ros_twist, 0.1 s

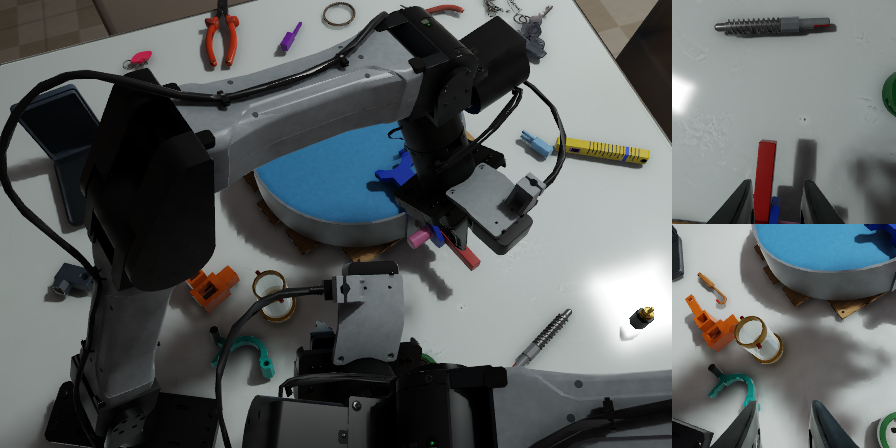R 81 62 187, 67 37 -64, 26 -93 -26, 26. L 228 -62 132, -25 -34 -91, -75 66 -4, 24. Camera -88 -1 737, 46 12 -88, 13 -99 -7

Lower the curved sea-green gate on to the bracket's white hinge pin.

right_twist: {linear: {x: -0.042, y: 0.085, z: -0.095}, angular: {x: -0.13, y: -0.03, z: 0.12}}
right_gripper: {position: 0.026}
left_twist: {linear: {x: 0.000, y: 0.000, z: 0.000}, angular: {x: 0.00, y: 0.00, z: 0.00}}
left_gripper: {position: 0.025}
